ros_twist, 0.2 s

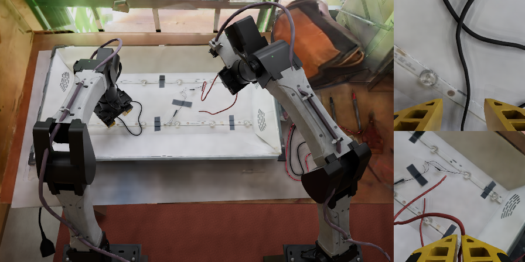R 447 -45 216, 40 23 -89, 62 -78 8, 2. L 403 282 52, -4 0 -100, 69 -72 -3, 34. Camera -3 42 966, 37 0 -93, 0 -100 0

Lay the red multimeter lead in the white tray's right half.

right_twist: {linear: {x: 0.001, y: -0.017, z: -0.136}, angular: {x: -0.15, y: 0.32, z: -0.02}}
right_gripper: {position: 0.000}
left_twist: {linear: {x: -0.030, y: 0.035, z: 0.126}, angular: {x: 0.01, y: -0.10, z: 0.00}}
left_gripper: {position: 0.035}
